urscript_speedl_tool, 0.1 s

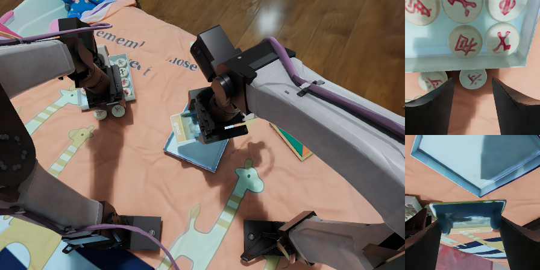R -19 461 201, -20 97 16, 26 21 -94, 69. L -271 551 303, -8 96 27, 97 1 25, 47. Camera 601, -2 94 35, 100 2 0

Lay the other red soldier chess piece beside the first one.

speedl(in_tool([-0.065, -0.055, 0.015, 0.28, 0.09, -0.62]), a=5) # right
rq_move(66) # right
speedl(in_tool([0.027, -0.004, -0.115, 0.00, 0.00, 0.00]), a=5) # left
rq_move(119) # left
